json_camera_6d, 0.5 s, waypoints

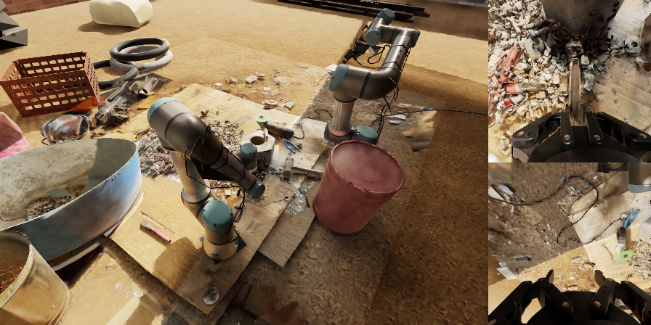R 614 -595 1539, -25 37 89, -83 39 -40, 88. L 25 132 1374, 1 60 80, 99 9 -9, 28. Camera 1042, 0 -73 -68
{"right": {"position": [0.614, -0.595, 1.539], "rotation": [0.496, 0.842, -0.212, -0.831, 0.388, -0.399], "gripper": 0.088}, "left": {"position": [0.025, 0.132, 1.374], "rotation": [0.123, -0.792, 0.598, 0.992, 0.089, -0.086], "gripper": 0.028}}

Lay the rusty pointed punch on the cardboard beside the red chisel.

{"right": {"position": [0.614, -0.595, 1.539], "rotation": [0.496, 0.842, -0.212, -0.831, 0.388, -0.399], "gripper": 0.088}, "left": {"position": [0.025, 0.133, 1.374], "rotation": [0.121, -0.792, 0.598, 0.993, 0.087, -0.085], "gripper": 0.000}}
